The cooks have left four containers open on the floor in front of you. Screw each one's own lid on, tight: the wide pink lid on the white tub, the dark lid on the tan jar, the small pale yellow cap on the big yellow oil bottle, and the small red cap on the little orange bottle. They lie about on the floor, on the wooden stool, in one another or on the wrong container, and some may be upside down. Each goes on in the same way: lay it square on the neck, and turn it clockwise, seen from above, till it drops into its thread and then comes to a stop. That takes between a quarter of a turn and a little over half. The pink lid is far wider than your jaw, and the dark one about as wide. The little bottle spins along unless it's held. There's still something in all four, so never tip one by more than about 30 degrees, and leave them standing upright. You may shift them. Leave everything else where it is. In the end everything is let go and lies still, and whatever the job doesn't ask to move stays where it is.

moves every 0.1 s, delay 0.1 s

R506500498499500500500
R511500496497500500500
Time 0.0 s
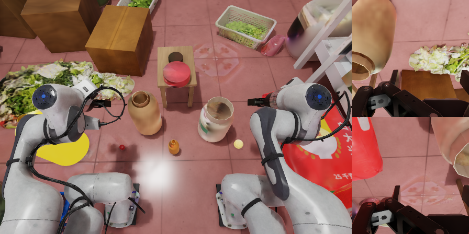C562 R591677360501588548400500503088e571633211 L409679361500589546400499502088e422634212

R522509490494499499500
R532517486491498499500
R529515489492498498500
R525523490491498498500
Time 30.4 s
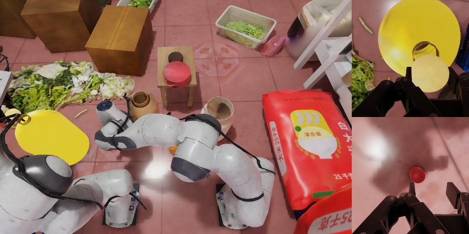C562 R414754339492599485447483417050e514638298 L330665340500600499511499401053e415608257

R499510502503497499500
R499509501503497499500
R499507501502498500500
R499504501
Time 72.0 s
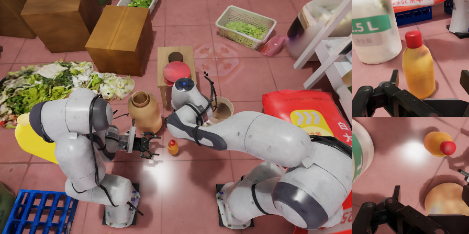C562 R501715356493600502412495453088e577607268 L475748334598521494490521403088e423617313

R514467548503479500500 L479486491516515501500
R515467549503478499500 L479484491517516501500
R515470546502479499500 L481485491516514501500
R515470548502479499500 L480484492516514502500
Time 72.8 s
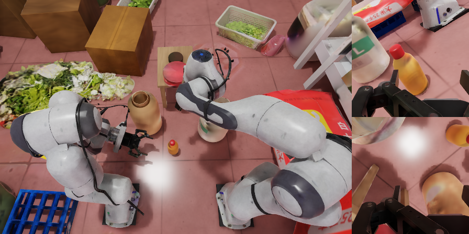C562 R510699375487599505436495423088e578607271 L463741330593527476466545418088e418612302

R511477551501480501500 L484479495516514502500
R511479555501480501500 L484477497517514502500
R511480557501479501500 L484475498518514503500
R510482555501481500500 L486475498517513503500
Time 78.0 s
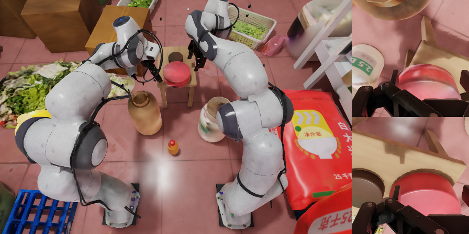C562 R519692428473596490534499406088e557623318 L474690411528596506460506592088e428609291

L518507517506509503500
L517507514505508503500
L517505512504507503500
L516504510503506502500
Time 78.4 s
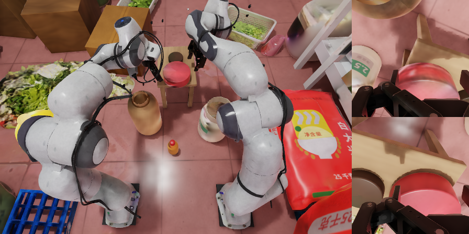C562 R519692428473596490534499406088e557623318 L475691413527596508463503593088e428609292

L516503509503506502500
L515503508503505502500
L515503508502505502500
L513503507502504502500
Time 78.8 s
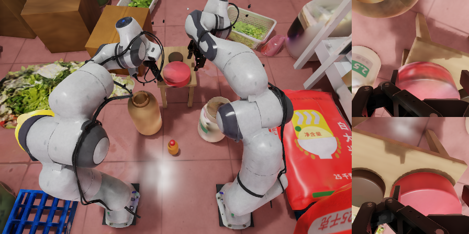C562 R518692428473596490534500406088e557623318 L476691413527596509464502593088e429609292

L509503506501503501500
L504502504
hold
L498499500
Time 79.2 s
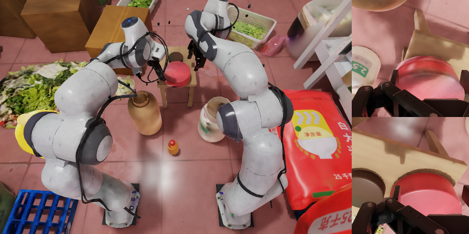C562 R518692428474596490534500406088e557623318 L479692415526596509467500594088e430610294

L497498498
L497498498
L497498498
L497499498
L497499498
L498499497
L499499497
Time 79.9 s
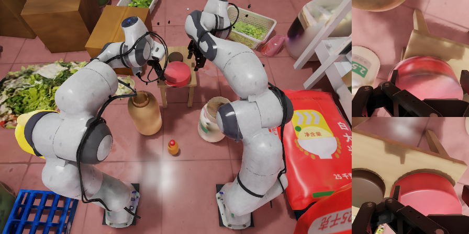C562 R518692428474596490534500406088e557623318 L479692416526596509467500594088e430610295

L499499497
L499499497
R498510500 L501509497
R496518499 L502517498
R495523499 L503522498
R493522498 L506523501
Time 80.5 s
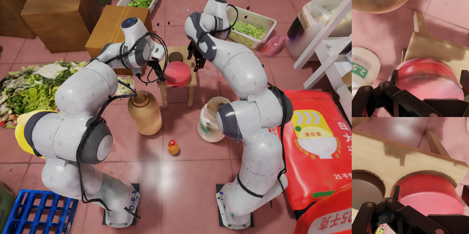C562 R518695429474596491533500406088e556623318 L478694415526596508467501594088e430610295

R492518497 L510521503
R491513497 L512518505
R492509497 L514516506
R493506498 L513514507
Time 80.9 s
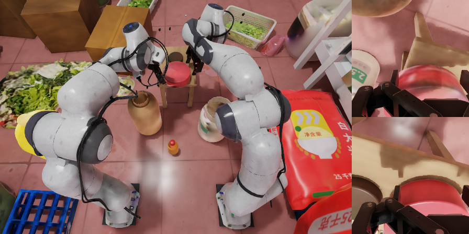C562 R516701428475596490534499406088e555624318 L479698414525596509467500594088e430610295

R492503497 L514511507
R491501497 L516509508
R489500496 L518507508
R490500497 L517506508
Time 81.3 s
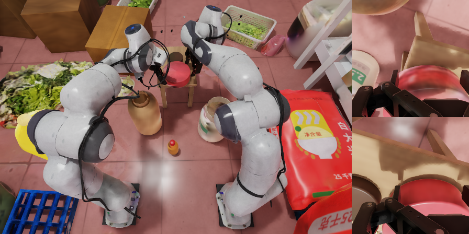C562 R514702427475596490534500406088e555624317 L480700415525596509468500595088e431610296

R492499497 L515505508
R495499498 L513505508
R496499498 L512505508
R497499498 L510504507
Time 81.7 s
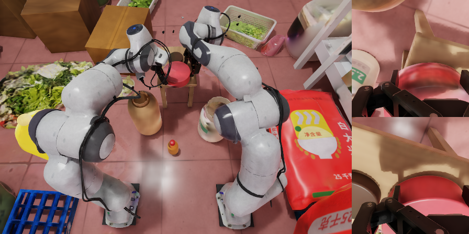C562 R513702427475596490535500406088e554624317 L482700415525596509468500595088e431611297

R497499498 L508503505
R496499498 L507502503
R496499498 L506502501
R496498498 L506502501
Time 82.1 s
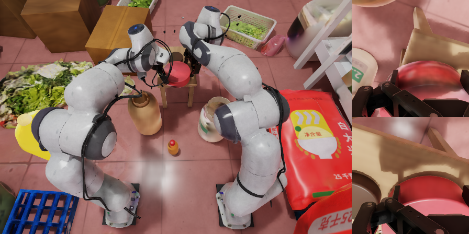C562 R513702427475596491534500406088e555624317 L483701417525596509467500594088e432611298

R496498498 L506502501
R496498498 L506502501
R496498498 L506502501
R496498498 L506502501
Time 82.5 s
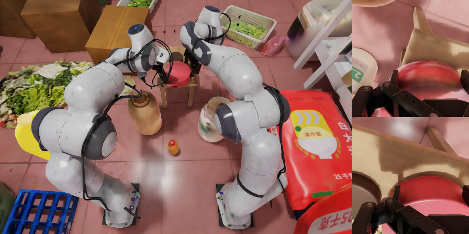C562 R513702427474596490534500406088e555624317 L483701417525596509467500594088e432611298

R496498498 L506501501
R496498498 L506502501
R496498498 L506501501
R496498498 L506501501
R496498498 L506501501
R496498498 L506502501
R496493497 L507496500
R496487496500499500500 L509490498500498499500
R501475492500497500500 L515478492500496499500
R506465487500494500500 L521467485500494499500
R513463479499493501500 L528462475500493500500
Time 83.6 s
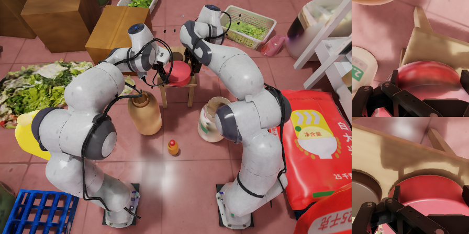C562 R515698427476597492534501406088e556622316 L484699416526596509465501594088e432611297

R517465472498491502500 L533461467501492500500
R514475472498491502500 L530466468502493500500
R516485467497491502500 L531473465502493500500
R516493463497491502500 L531480462502493500500
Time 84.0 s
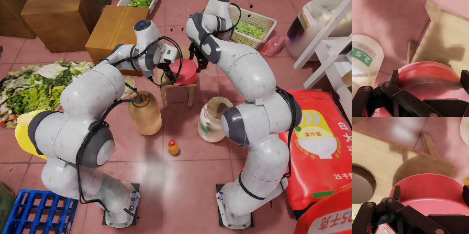C562 R522688423476597492540502408088e560618311 L493691409525596509459502591088e432609292

R514497464497492502500 L528485464502494501500
R516499462497492502500 L530486462503494501500
R518499461497491502500 L532487461504494500500
R516499464497492502500 L530487464504494500500
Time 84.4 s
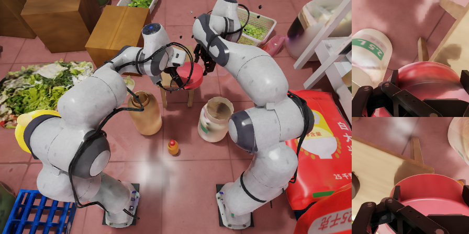C562 R530687415478597490546501411088e564614304 L501690399524597509453503588088e431608287

R517499463497492503500 L531488463505494500500
R518499462497492503500 L532488463505494500500
R516499465498492503500 L530489466505495500500
R518499463498492503500 L531489465505495499500
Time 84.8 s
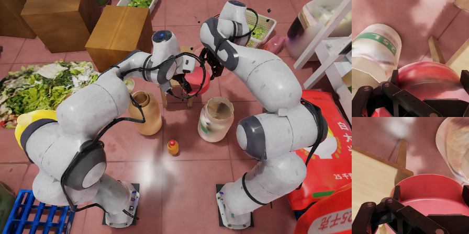C562 R537687407479597488551500414088e567611297 L509690389523597510447504585088e430608283

R519498463498492503500 L533489464505495499500
R516498466498493503500 L529489468505495499500
R517498465498493503500 L531488467506495500500
R518498464498492503500 L532488466506495500500
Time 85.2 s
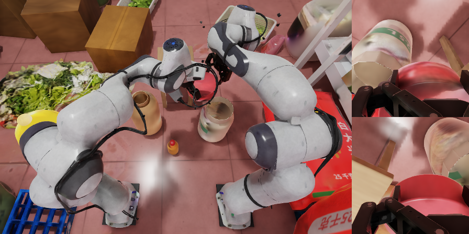C562 R544687400480597486555500417088e571609291 L517689381522597511443504582088e430607280

R516498466498493503500 L529489469506495500500
R517498465498493504500 L531489468506495499500
R518498464498492504500 L532489467506495499500
R516498466497493504500 L529489471506496499500
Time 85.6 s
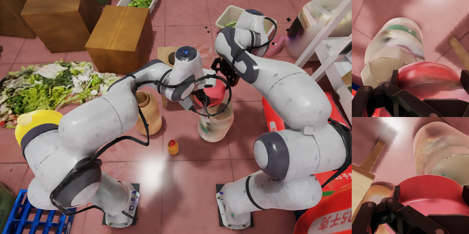C562 R553687391481597485561500421088e575608283 L527689370520597512437504577088e431607277

R515500468497493504500 L528492473506497499500
R513502471498494504500 L525494477506497499500
R511504475498494503500 L523495481506498499500
R508503479498495503500 L519495486506499499500
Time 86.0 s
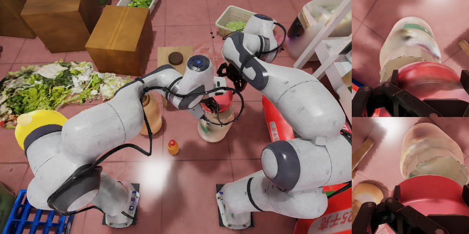C562 R559688384482597483565499424088e578607277 L534690362520597513433504574088e432607276

R506505485498495503500 L516498492506499499500
R505506490499496504500 L514500498506500499500
R505508494499497504500 L513502501506500499500
R505508496499497503500 L513503503506501500500
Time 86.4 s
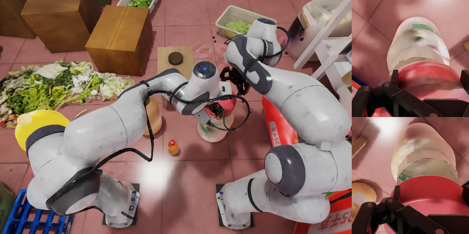C562 R562690381482597482567499426088e579607275 L538691358520597514431503572088e433607275

R504507497499497503500 L513503504506501500500
R504506499499498503500 L512503506505501500500
R504506502500498503500 L511503508505501499500
R503505503500498503500 L510502509505501499500
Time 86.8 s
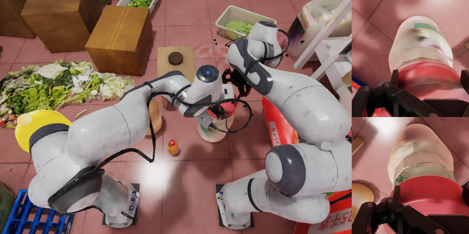C562 R563692381482597482568499426088e579607275 L540693358519597515431503572088e434607276

R501504503499498503500 L508500509505502500500
R500503501499498503500 L507498508505502500500
R499502501499499503500 L506495507505501500500
R499502501499499503500 L506494507505501500500
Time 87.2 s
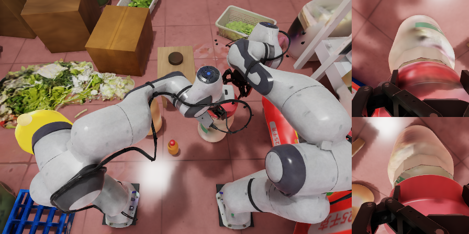C562 R564692381482597482568499427088e579607275 L540694358519597515431503572088e434607277

R499502501499499503500 L506494507505501500500
R499502501499499503500 L505494507505502500500
R498501501 L505495507504501499500
R496501501 L503496505
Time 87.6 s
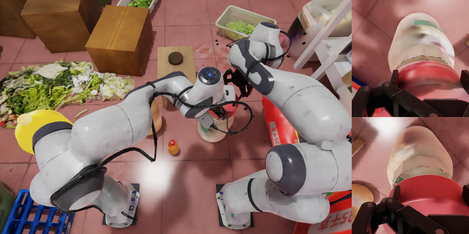C562 R565693381481597482568500427088e579607275 L541693359520596517432501573088e434608277

R495500501 L502497504
R494499500 L501498504
R493499500 L500498504
R493499500 L500498504
R493499500 L500498504
R493499500 L500498504
R493499500 L500498504
R493498500 L500498504
R493498500 L500498504
R493498500 L500498504
R493498500 L500498504
R493502501 L500501504
R493505501 L500503504502500501500
R493509501 L500507505
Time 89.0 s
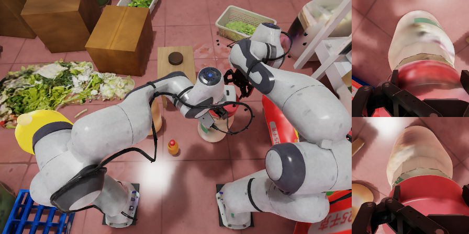C562 R565693381481596482568500427088e579607276 L542693359520596518432500573088e435608277

R493513501500500502500 L500510505
R492515501 L500513504502500501500
R492515500501500503500 L499514504
R492514499 L499514503
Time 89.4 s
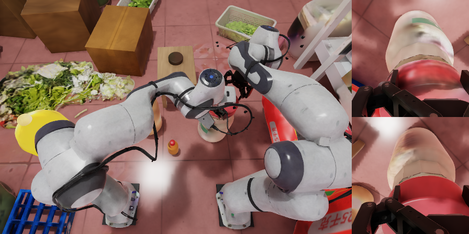C562 R566698382480597483569501427088e579607277 L542696360518596519431498573088e435608278

R492512498 L499513502
R492507498 L499509501
R491506498 L499508501
R491506498 L498509501
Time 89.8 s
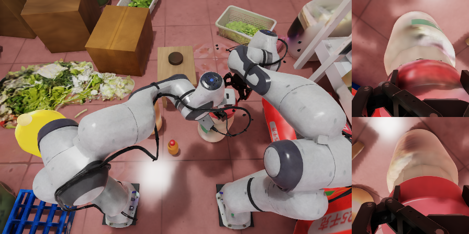C562 R566701382480597483568502427088e579607277 L542699360518596519432498573088e436608279

R491506498 L498508502
R491507498 L499509502
R492507499 L499509502
R492505498 L499508502
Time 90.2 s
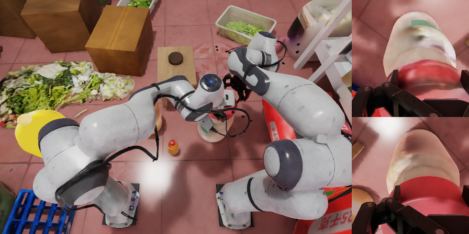C562 R565703382480597484568502427088e579607278 L542701360518596520432498573089e436608280

R492503499 L499507502
R492500499 L499505502
R492499499 L499503502
R492498499 L499503502
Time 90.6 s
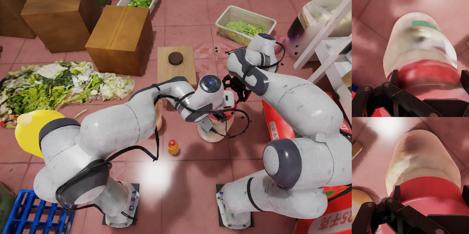C562 R565704382480596483569502427088e578607278 L542702360518596519431498573089e437608280

R492498499 L499503502
R492498499 L499503502
R492498499 L499503502
R492498499 L499503502
R492498499 L499503502
R492498499 L499503502
R492498499 L499503502
R492498499 L499503502
R492502498 L499507502
R493506498 L500512502
R493514497498500501500 L501522501500500499500
R494521496 L502529501
R496523495498503500500 L502529503499504498500
R498521493498507500500 L501526505499507497500
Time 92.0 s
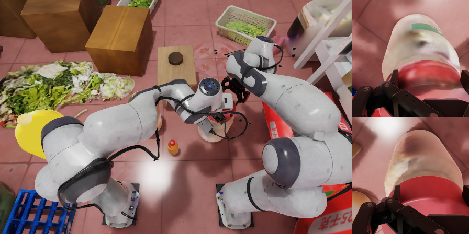C562 R565709382480596483568501427088e578607279 L541709360518597519432498573089e438608281

R500513491498514500500 L500516508500514497500
R502504488499520501500 L498508511500520497500
R502502486499524501500 L496507512499525497500
R501501483500526501500 L496508513499527497500
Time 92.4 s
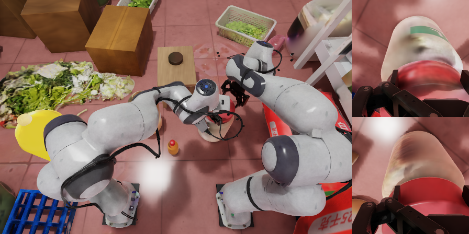C562 R567713380478596484557499418088e579607279 L540711362521597516443499582089e438609283

R500501482501527501500 L496508513500528498500
R499501482502527501500 L497509513500527498500
R499500482502527501500 L499508513499527498500
R498501482502527501500 L500508513498527499500
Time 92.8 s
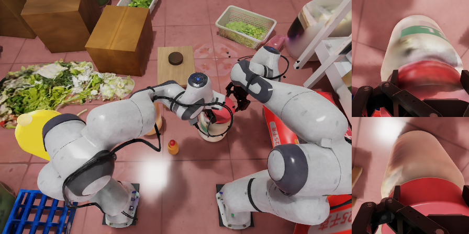C562 R569713376475596489534498406088e581607272 L538711366525596511466498594089e438609285

R497501483502527501500 L500508512498527499500
R496501483502527501500 L501508512497527499500
R495501483503527500500 L502508511497527499500
R494501483503526500500 L503508511496527500500
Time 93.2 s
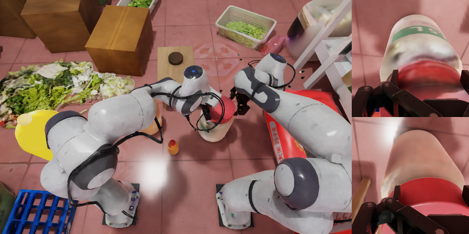C562 R570713372473596496508498400088e582608263 L537711370527596505492497600089e439610288

R493501484503526500500 L504508511496526500500
R492501484502526500500 L505509510496526499500
R491501484502526500500 L506509510496526499500
R491501485502527500500 L507509509496526499500
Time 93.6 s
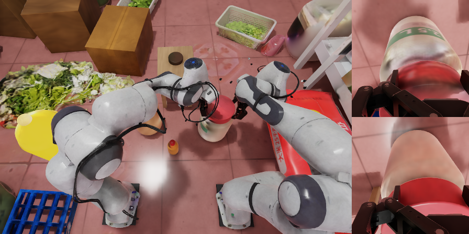C562 R569713368473596503482498402088e582609254 L538711375526597499518497598089e441612294

R490501485502527500500 L508509509496526499500
R489501486503527500500 L508509508495526499500
R488501487503526499500 L509509507495526499500
R488497488503526499500 L510505507495526499500
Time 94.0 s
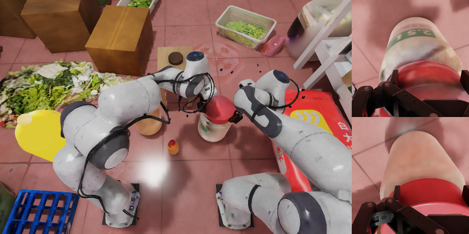C562 R568715364475596509457497410088e581611246 L539713379523597491543498590089e444615300

R487495488503526499500 L510502506496526499500
R487495489504526500500 L511502505496526499500
R486495490504525500500 L511501504497526499500
R486495491504523499500 L511501503497524500500
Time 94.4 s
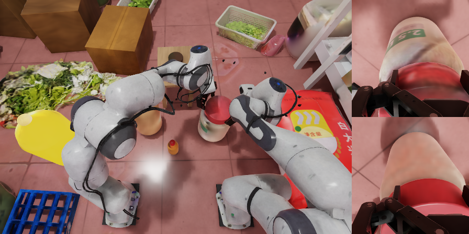C562 R566715360478597515435497424088e577614238 L541714382520597485565498576089e448618307

R489495494504517499500 L509501500496518500500
R489495495504516499500 L509501499496517500500
R489495496503515499500 L509501498496517499500
R489495496503515499500 L509501498497517499500
